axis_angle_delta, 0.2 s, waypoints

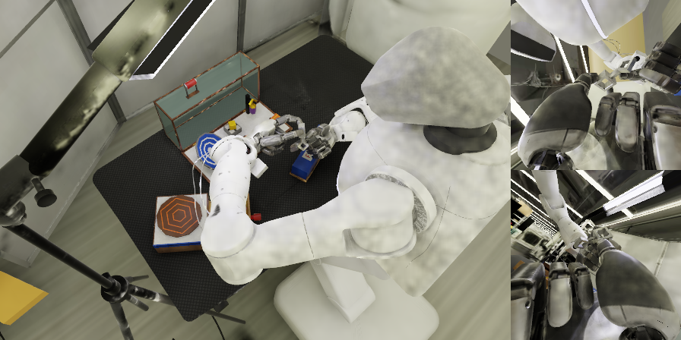R 322 60 197, -20 71 67, -11 -70 71, 33, tips -42 -77 199, -39 -117 199, -18 -77 99, 1 -78 93, 19 -85 82. L 337 65 250, -70 -71 8, 60 -65 -46, 30, tips -47 79 196, -46 118 198, -21 74 101, -1 77 95, 18 83 84. Camera -48 557 1043, 40 -33 -86, -64 -76 0

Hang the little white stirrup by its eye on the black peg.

right position: -0.1 0.1 0.1; rotation: 0.19 -0.96 -0.22 0.1; gripper: 3.5
left position: 0.0 0.0 0.0; gripper: 0.0; thumb: 0.0 0.0 0.0; index: 0.0 0.0 0.0
